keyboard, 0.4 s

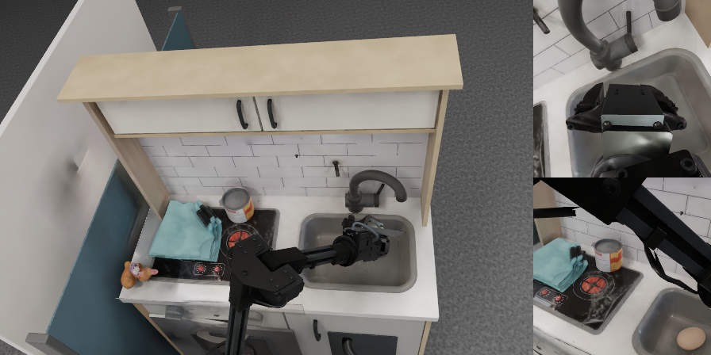R 47 867 526, -1 72 70, 85 38 -38, 46. Camera 984, -14 78 61, 99 17 0

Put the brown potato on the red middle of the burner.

> a18 f12 s3 k15 e3 j2 z2
